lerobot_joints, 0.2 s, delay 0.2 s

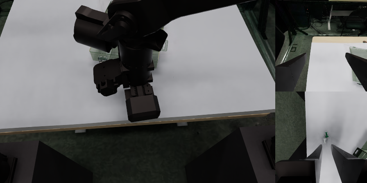R joints 63 111 79 -59 0 -32, 158 2 39, 0 -1 -100, 100 9 0, 20. L joints 1 70 75 -43 0 0, 357 315 289, 78 1 -62, 1 -100 0, 86. Camera -67 17 454, 49 -3 -87, -7 -100 0
{"right_j1.pos": 63.3, "right_j2.pos": 110.6, "right_j3.pos": 78.7, "right_j4.pos": -58.6, "right_j5.pos": 0.3, "right_j6.pos": -31.8, "right_grip.pos": 23, "left_j1.pos": 1.0, "left_j2.pos": 70.1, "left_j3.pos": 74.8, "left_j4.pos": -43.2, "left_j5.pos": 0.5, "left_j6.pos": 0.5, "left_grip.pos": 100}

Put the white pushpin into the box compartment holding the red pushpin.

{"right_j1.pos": 63.5, "right_j2.pos": 110.4, "right_j3.pos": 77.3, "right_j4.pos": -57.3, "right_j5.pos": 0.3, "right_j6.pos": -31.6, "right_grip.pos": 23, "left_j1.pos": 1.0, "left_j2.pos": 70.1, "left_j3.pos": 74.8, "left_j4.pos": -43.2, "left_j5.pos": 0.5, "left_j6.pos": 0.5, "left_grip.pos": 100}
